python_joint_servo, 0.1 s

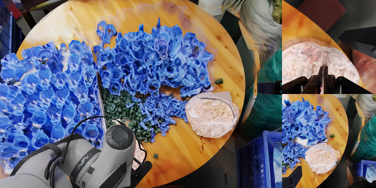R joints -4 -63 -7 -160 -2 126 -9, 353 -360 410, 48 2 -88, 0 -100 -2, 88. L joints -24 -13 -27 -170 -13 150 96, 196 95 78, -9 9 -99, -70 70 13, 4. Camera 73 18 965, 44 -2 -90, -4 -100 0
right.servo_j([-0.064, -1.094, -0.130, -2.796, -0.034, 2.196, -0.151])
right.gripper.move(0.088)
left.servo_j([-0.423, -0.229, -0.463, -2.962, -0.219, 2.614, 1.672])
left.gripper.move(0.004)

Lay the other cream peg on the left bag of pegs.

left.servo_j([-0.414, -0.217, -0.458, -2.971, -0.205, 2.636, 1.686])
left.gripper.move(0.000)
